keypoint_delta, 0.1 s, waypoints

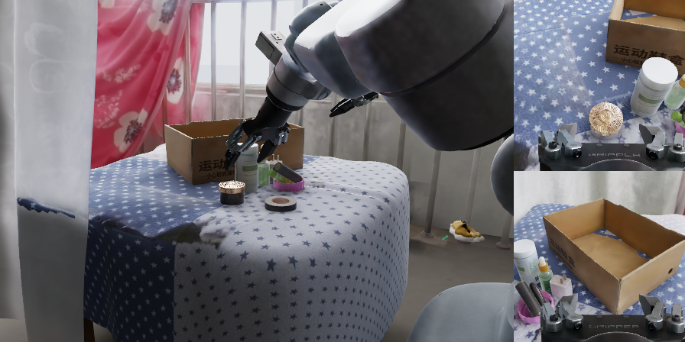R 181 147 1054, -81 56 16, 18 -1 98, 75. L -25 210 807, -40 77 50, 77 -3 64, 76. Camera 298, 0 27 96, 100 0 0

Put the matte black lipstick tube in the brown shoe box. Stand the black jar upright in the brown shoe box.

R476501471518518500507519479 L484497519505511484509507494
